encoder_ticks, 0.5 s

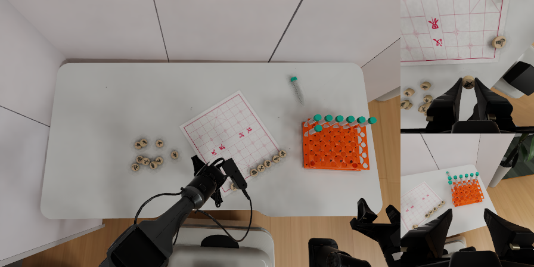R joints -19 24 -34 2 56 -2, 164 -351 273, 72 -17 -67, -24 -97 -2, 67. L joints -42 113 -65 -2 48 20, 242 71 61, 0 2 -100, -87 -48 -1, 25. Camera 210 92 938, 22 0 -98, -1 -100 0
1828,2326,1656,2074,2681,2020,67,1567,3337,1311,2028,2593,2275,25

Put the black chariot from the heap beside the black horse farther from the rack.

1828,2326,1656,2074,2681,2020,68,1448,3409,1217,2017,2614,2193,0
